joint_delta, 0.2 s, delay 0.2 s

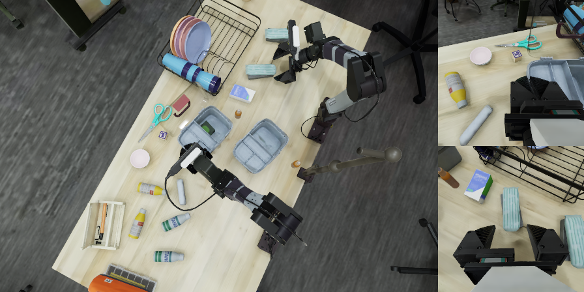R joints -47 85 41 -29 -45 -67, 283 -355 58, 65 34 -68, 46 -89 -1, 83. L joints -12 97 44 22 5 2, 459 133 93, 82 -26 -51, -30 -96 1, 4. Camera 239 257 1244, 9 -16 -98, -90 -45 -1

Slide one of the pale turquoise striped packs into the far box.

R511524476559511519501 L500500500500500500496
